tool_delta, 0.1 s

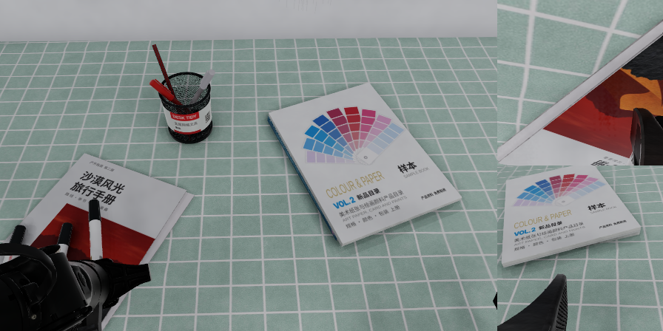R 322 435 158, -15 37 92, 99 10 12, 100. L -194 512 204, -15 91 40, -96 -4 -27, 14. Camera 569, 0 79 62, 100 0 0

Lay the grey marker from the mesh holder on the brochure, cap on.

R500500500 L527511522498502515486
